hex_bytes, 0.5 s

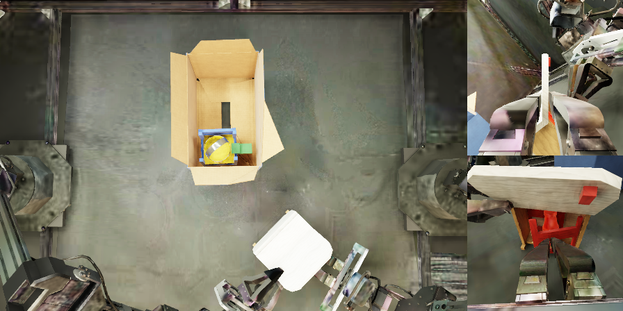R 135 783 -129, -83 28 49, 51 0 86, 0. L 81 727 -159, 79 -15 60, 53 65 -54, 7. Camera 848, -1 99 10, 100 1 0

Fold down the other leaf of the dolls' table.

85C80993C800800800FFF8048018037FE7F980CEF1
